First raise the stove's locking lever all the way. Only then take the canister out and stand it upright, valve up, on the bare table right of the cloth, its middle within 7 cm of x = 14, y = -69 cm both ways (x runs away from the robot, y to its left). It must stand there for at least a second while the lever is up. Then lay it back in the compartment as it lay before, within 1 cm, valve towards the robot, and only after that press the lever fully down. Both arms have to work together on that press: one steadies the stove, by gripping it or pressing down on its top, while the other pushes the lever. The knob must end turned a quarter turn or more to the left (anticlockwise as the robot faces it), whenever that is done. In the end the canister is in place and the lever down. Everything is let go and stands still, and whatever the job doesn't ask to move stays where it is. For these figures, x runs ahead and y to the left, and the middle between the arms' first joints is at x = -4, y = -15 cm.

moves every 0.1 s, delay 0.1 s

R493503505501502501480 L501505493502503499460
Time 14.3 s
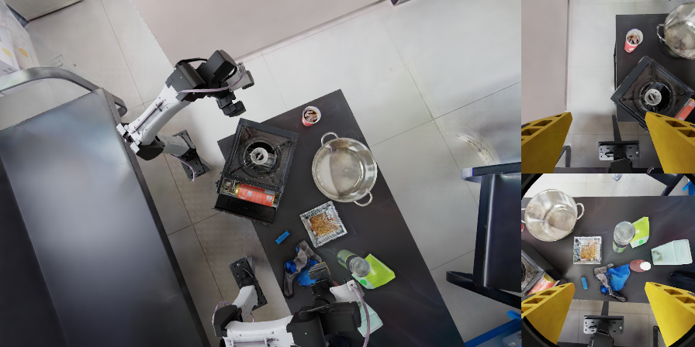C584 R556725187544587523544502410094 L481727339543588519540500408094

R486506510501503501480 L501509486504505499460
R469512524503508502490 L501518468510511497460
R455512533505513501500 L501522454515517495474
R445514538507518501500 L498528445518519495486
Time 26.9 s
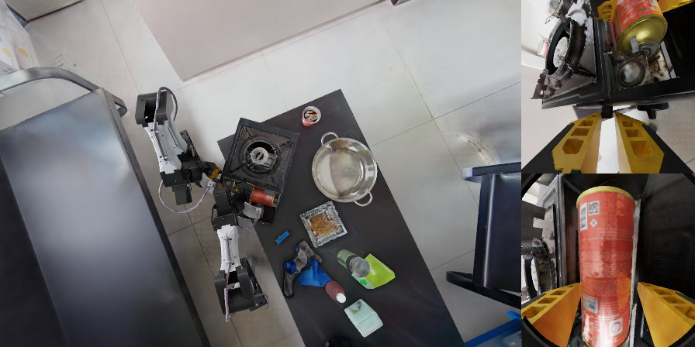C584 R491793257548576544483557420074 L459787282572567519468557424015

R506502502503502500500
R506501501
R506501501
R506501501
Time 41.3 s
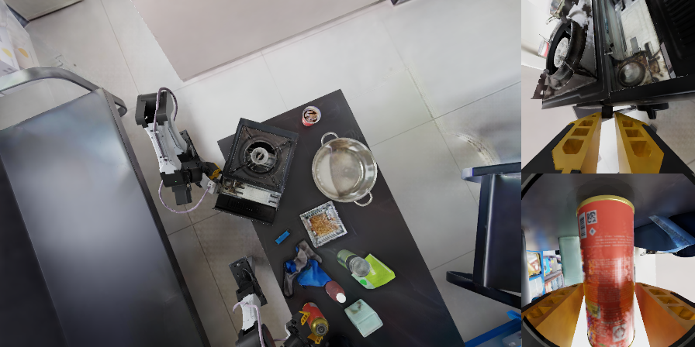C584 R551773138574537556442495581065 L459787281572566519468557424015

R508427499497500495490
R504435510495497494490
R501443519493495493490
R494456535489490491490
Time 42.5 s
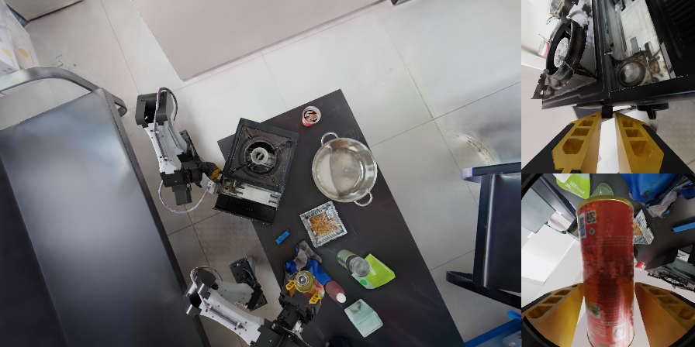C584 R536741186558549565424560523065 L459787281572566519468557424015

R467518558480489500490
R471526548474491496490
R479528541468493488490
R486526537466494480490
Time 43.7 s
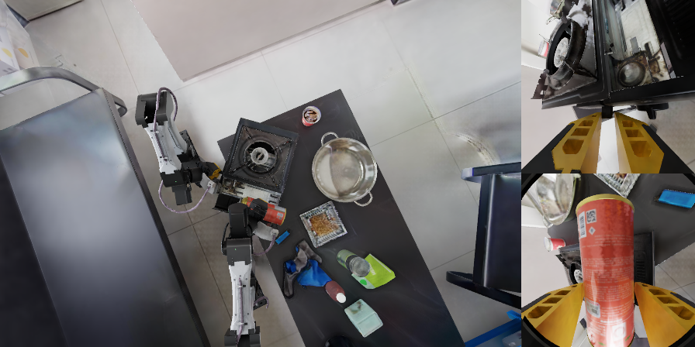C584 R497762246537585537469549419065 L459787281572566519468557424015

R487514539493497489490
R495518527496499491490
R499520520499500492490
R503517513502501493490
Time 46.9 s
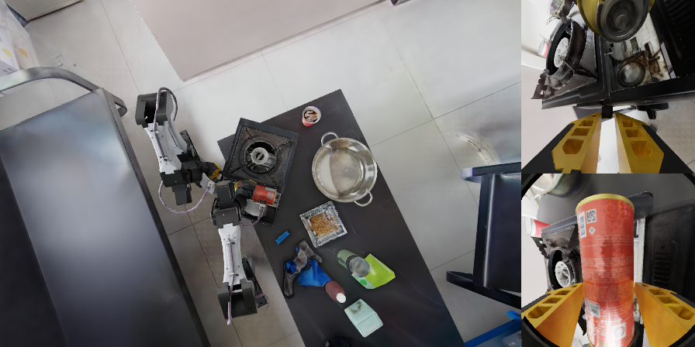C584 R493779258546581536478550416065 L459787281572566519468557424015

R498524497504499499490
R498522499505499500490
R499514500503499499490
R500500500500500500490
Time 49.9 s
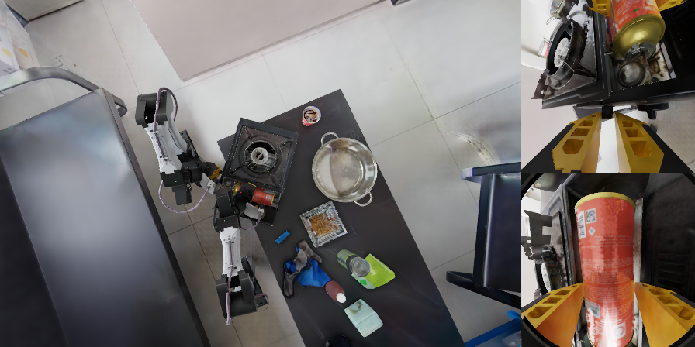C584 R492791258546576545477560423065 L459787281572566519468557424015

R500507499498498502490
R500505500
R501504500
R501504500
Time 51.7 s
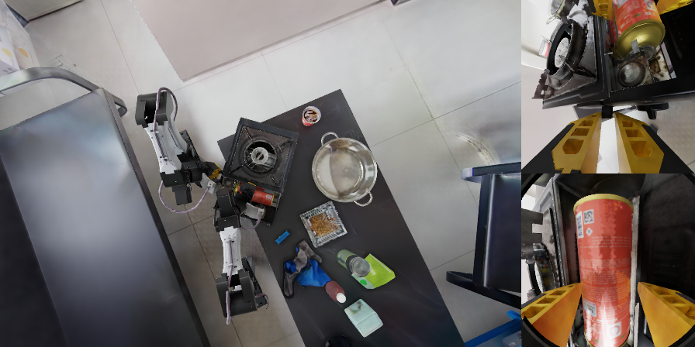C584 R492793258544578545478558422073 L459787282572566520468557424015

hold
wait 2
R498497500498500501500
R496493498495500501500
R489480496489498501500
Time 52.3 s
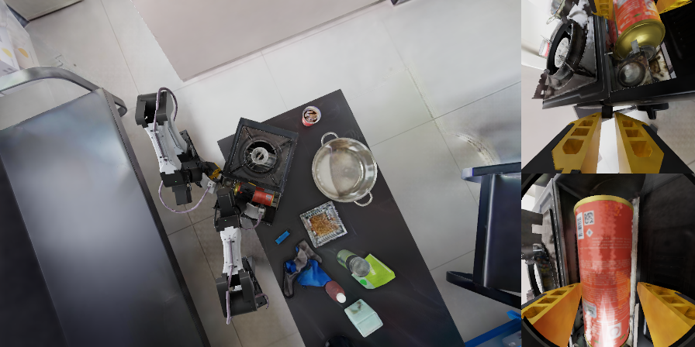C584 R492792257545579542478556420073 L459787282572566520468557424015

R482469495485496501500
R484459498489498505460
R487455503495500509460
R503456506500500513460
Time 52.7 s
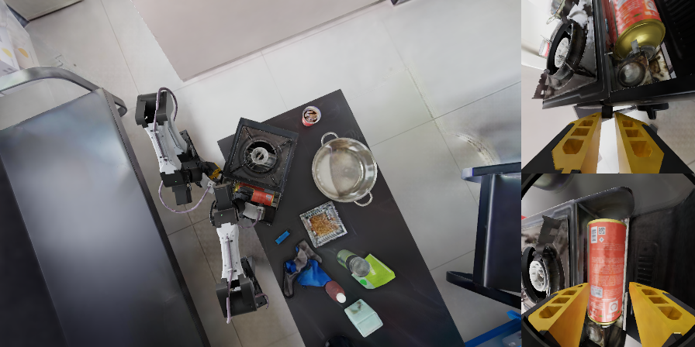C584 R490781254543586527480539410033 L459787282572566520468557424015

R517456509504498516467
R529464510506496516479
R530471512506492514500
R528479513505490513500
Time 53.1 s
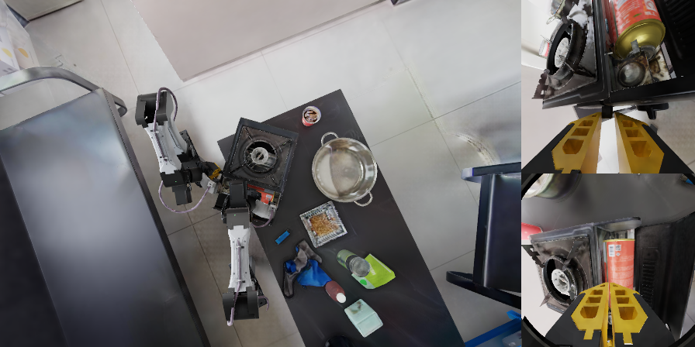C584 R501772255531591528471537412000 L459787282572566520468557424015

R526486517506489512500
R526490521506490511500
R523496521505490509500
R521508522503491508500
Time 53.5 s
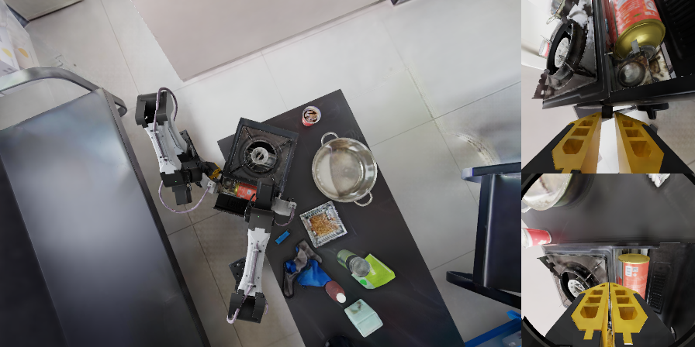C584 R514770260521591534472539413000 L459787282572566520468557424015

R518515521502491508500
R510512517502493506500
R502513514502494505500
R497513513503496503500
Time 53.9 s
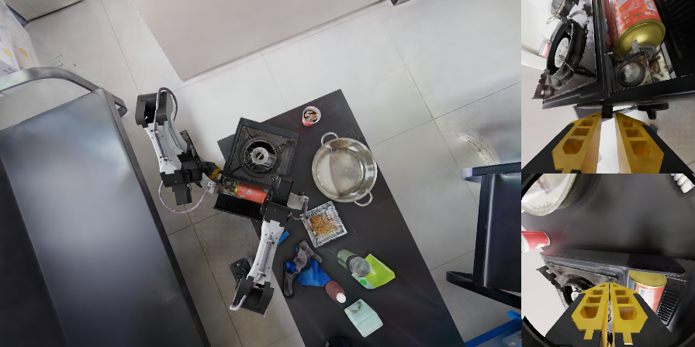C584 R521775264515592536474539412000 L459787282572566520468557424015

R497515510501497503500
R496520503499498503500
R495521499498499503500
R493521497497499503500
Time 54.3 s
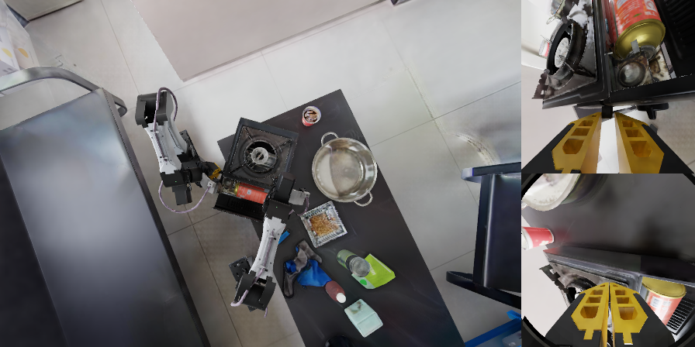C584 R522778268514590540476543413000 L459787282572566520468557424015

R493521496497499503500
R493519496497499503500
R493519495497499503500
R493519495497499503500
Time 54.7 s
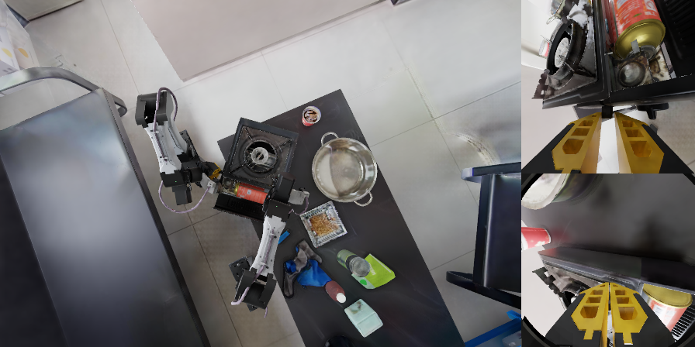C584 R522781268514590540476543413000 L459787282572566520468557424015

R493519495497499503500
R492517495497499504500
R491515495496499504500
R491513495497499503500
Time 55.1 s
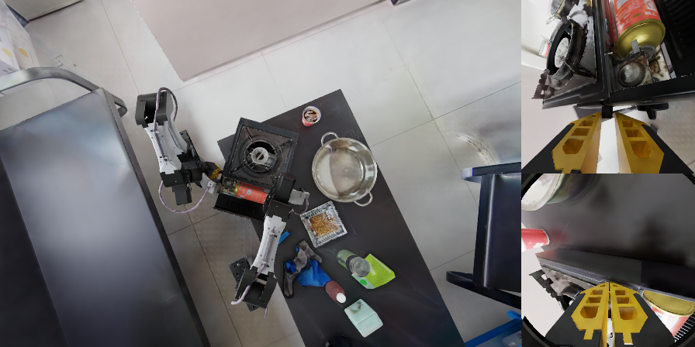C584 R523782268515590540475543413000 L459787282572566520468557424015

R491512496497499503500
R491512496497499503500
R491512496497499503500
R490512496497499504500
R490512496497499504500
R490512496497499504500
R491512496497499503500
R491512496497499503500
R492511495497499503500
R493512495497499503500
R493512495497499503500
R492511495497499503500 L496508504501500502500
R492512495497499503500 L492516507502499504500
R492512495497499503500 L491523509503499505500
R493512495497499503500 L489529510503499506500
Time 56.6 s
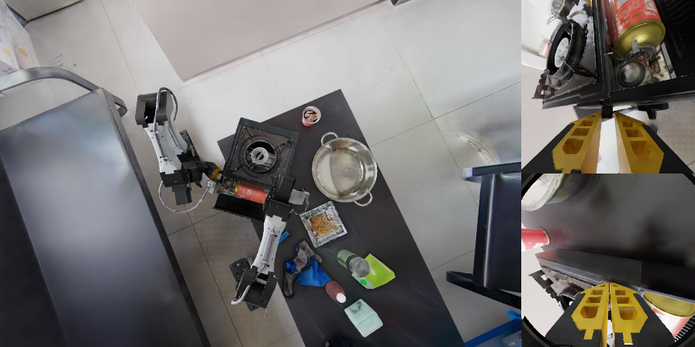C584 R523782268515590541475543413000 L459788282573566519469557424015

R493512494496499503500 L488533511503498507500
R492512494496499503500 L488535512503498508500
R492512495497499503500 L488534513502498509500
R492512495496499503500 L488527513503498510500
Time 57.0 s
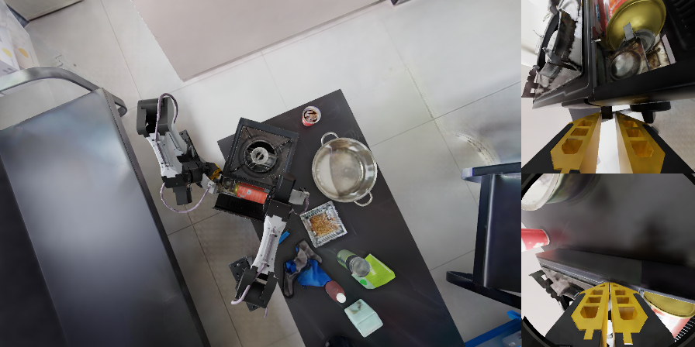C584 R523782268515590541475543413000 L459795282574564520470558424016

R492512494496499503500 L488521513504499510500
R493512494497499503500 L488519513504499510500
R493512494496499503500 L487518513504498510500
R492512494496499503500 L487518513504498510500
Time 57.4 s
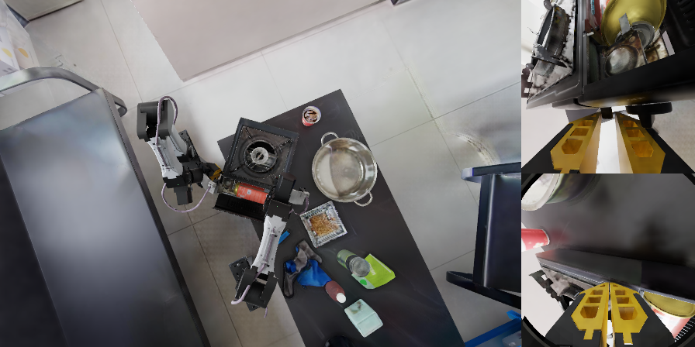C584 R523782268515590541475543413000 L459795282574564520470558424016

R492512495497499503500 L487517513504498510500
R493512494496499503500 L487517513504499511500
R493512494496499503500 L487517513503499511500
R492512495497499503500 L487517513503499511500
R492512495497499503500 L487517513503498511500
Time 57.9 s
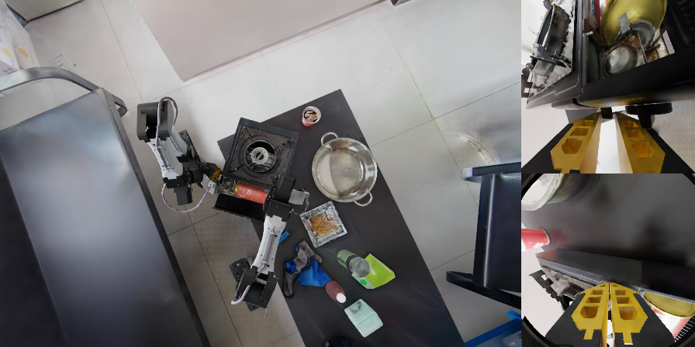C584 R523782268515590541475543413000 L459796282574564520470558424016

R492512494496499503500 L487517513504498511500
R492512494496499503500 L487517513504498511500
R493512494496499503500 L487517513504498511500
R493512494496499503500 L487517513504498511500
R493512495497499503500 L500500500500500500500
R492512495497499503500 L500500500
R492512494496499503500
R492512494496499503500
R493512495496499503500 L496513505501500504500
R493512494496499503500 L492524508502499506500
R493512495497499503500 L492522509503499506500
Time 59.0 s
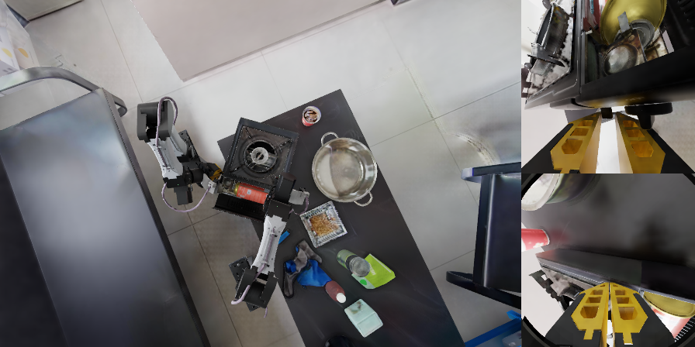C584 R523782268515590541475543413000 L459797282575564519470557424016

R492512495496499503500 L492516509503499507500
R492512494496499503500 L492515508501498508500
R493512495497499503500 L492515508501498508500
R493512494496499503500 L492514508501498508500
R492512494496499503500 L492514508501498508500
R492512495496499503500 L492515508501498508500
R492512494496499503500 L492515508501498508500
R493512494496499503500 L492514508501498508500
R493512494496499503500 L492514508501498508500
R493512494496499503500 L492514508501498508500
R492512494496499503500 L492515508502498508500
R492512495496499503500 L492515508502498508500
R493512494496499503500 L497503503500499503500
R493512494496499503500 L503491497499500497500
R493512495496499503500 L502493497499500498515
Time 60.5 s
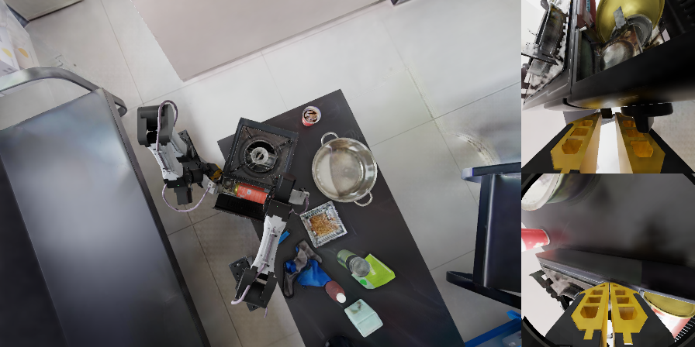C584 R523782268515590541475543413000 L459797282576562519471559425016

R492512495496499503500 L502494497499500498515
R492512494496499503500 L502495496499500499508
R493512494496499503500 L502495496
R493512494496499503500 L501495495
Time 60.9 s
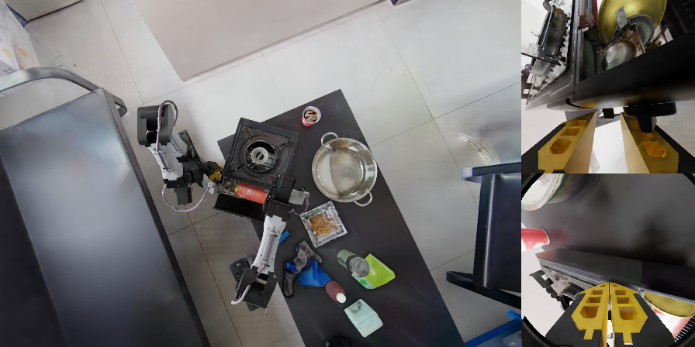C584 R523782268515590541475543413000 L459797282576561519471560425030

R493512494496499503500 L501496495
R492512494496499503500 L499495496
R492512495496499503500 L496494497
R494511495497499503500 L489492498497500499500
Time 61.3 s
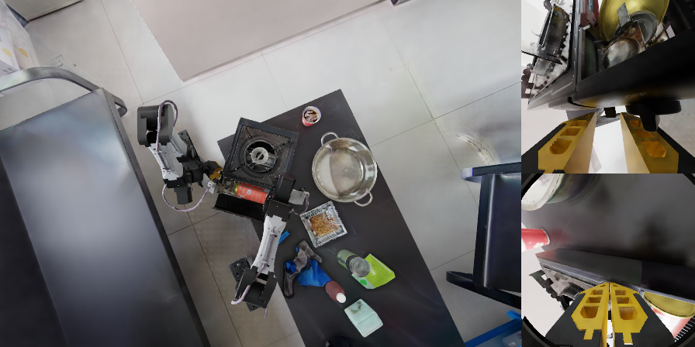C584 R523782268515590541475543413000 L459797283576561521471562427030

R494510495497500503500 L483490498495499499500
R495508496497500502500 L483488494493497499500
R496506497498500502500 L483487489490495500500
R497504498 L487483481490495501500
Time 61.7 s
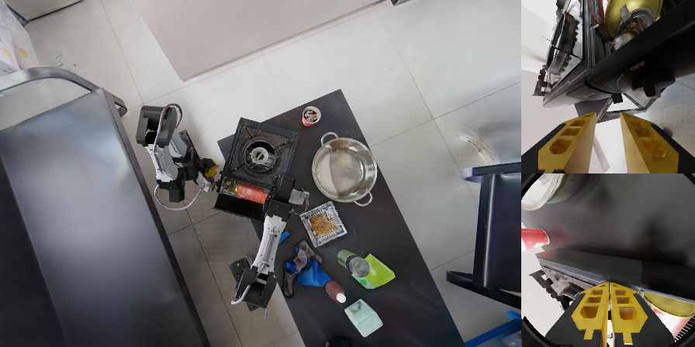C584 R523782268515590541475543413000 L454792284579558520470565431030

R498503499499500501500 L490481478491495502500
R498501501 L491480474493496502500
R498499501500500501500 L490481473495498502500
R499498502 L488484471496498502500
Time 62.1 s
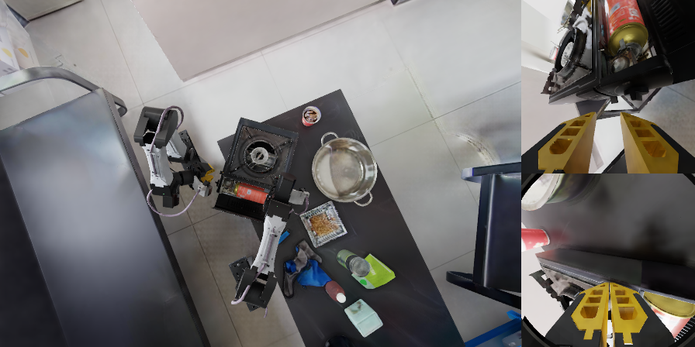C584 R523782268515590541475543413000 L452785277578559520472562427030

R499497503 L486486470496498502500
R499497503501500501500 L485489470497498502500
R499497503 L485490471497498502500
R499497503 L489494477497498502495
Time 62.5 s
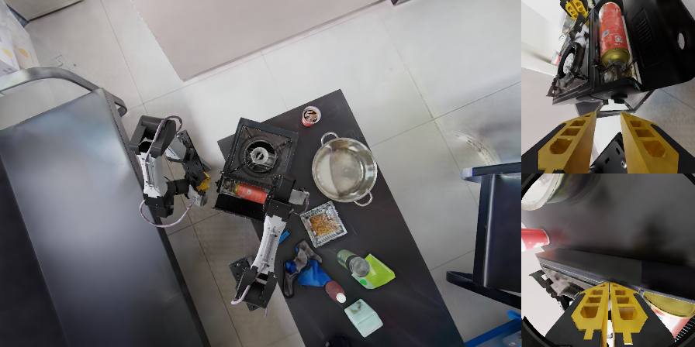C584 R523782268515590541475543413000 L449781268579559519472562427030

R499497503 L493497481497498502495
R499497503 L497500489498499502492
R499497503 L500503493498499502492
R499497503 L502503496498499502492
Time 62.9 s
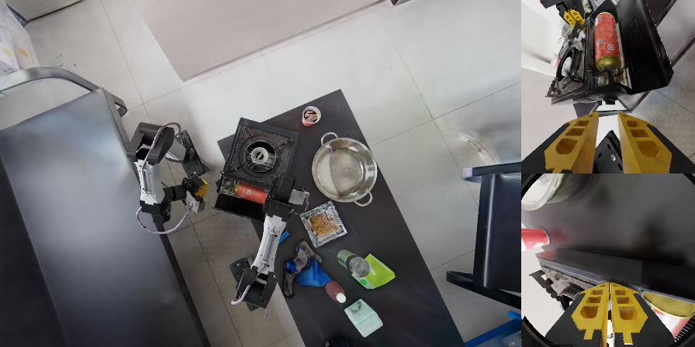C584 R523782268514590541475543413000 L448781264578560518472560425019

R499497503 L503502498500499502492
R499497503 L502501500501499501493
R499497503 L501501501501500501495
R499497503 L501500500500499501495
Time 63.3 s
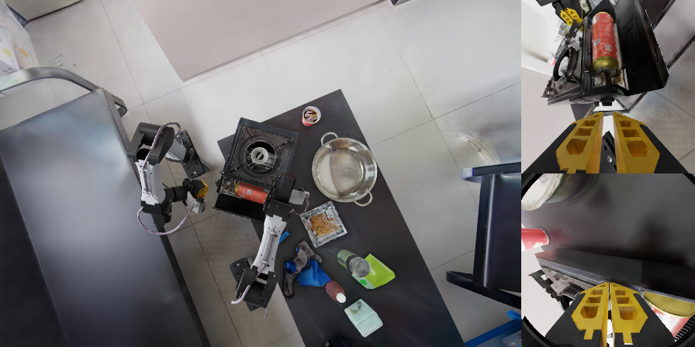C584 R523782268514590540475543413000 L448781263578560518472559424008

R500497502 L501500501500499501495
R500497502
R500498501
R500498501
